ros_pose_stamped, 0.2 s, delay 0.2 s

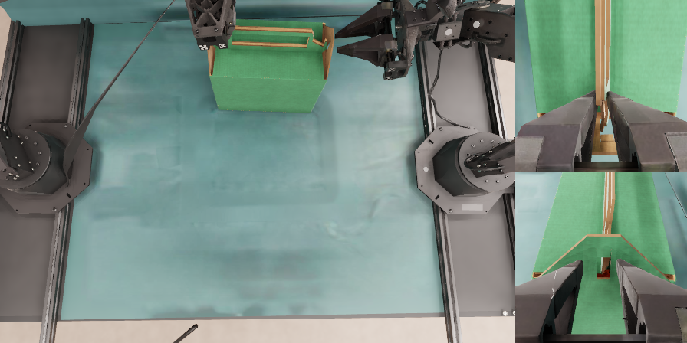R 202 -160 198, -1 97 -26, 100 1 -1, 23. L 212 57 206, 0 -19 -98, -100 2 0, 5. Camera -137 12 681, 19 -2 -98, 0 -100 2
right_pose: {position: {x: 0.2016, y: -0.1600, z: 0.1977}, orientation: {x: -0.558, y: -0.563, z: -0.426, w: 0.436}}
right_gripper: {position: 0.0234}
left_pose: {position: {x: 0.2123, y: 0.0570, z: 0.2060}, orientation: {x: 0.698, y: -0.709, z: 0.067, w: 0.066}}
left_gripper: {position: 0.0049}

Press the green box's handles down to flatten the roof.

right_pose: {position: {x: 0.2013, y: -0.1601, z: 0.1978}, orientation: {x: -0.558, y: -0.563, z: -0.426, w: 0.436}}
right_gripper: {position: 0.0230}
left_pose: {position: {x: 0.2093, y: 0.0555, z: 0.2045}, orientation: {x: 0.697, y: -0.710, z: 0.068, w: 0.069}}
left_gripper: {position: 0.0000}
